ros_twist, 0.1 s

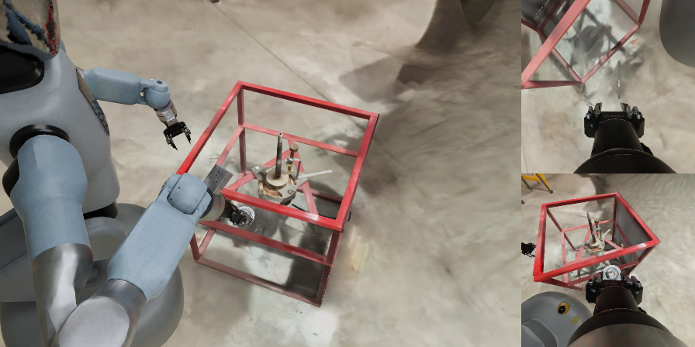R 379 -195 562, 50 26 -83, 45 -89 -1, 50. L 329 436 251, 19 2 -98, -98 -9 -19, 57. Camera 187 -805 1469, 24 61 -76, 93 -37 0

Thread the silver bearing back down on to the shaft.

right_twist: {linear: {x: 0.155, y: 0.214, z: 0.097}, angular: {x: 0.07, y: 0.01, z: 0.38}}
right_gripper: {position: 0.017}
left_twist: {linear: {x: 0.000, y: 0.000, z: 0.000}, angular: {x: 0.00, y: 0.00, z: 0.00}}
left_gripper: {position: 0.058}
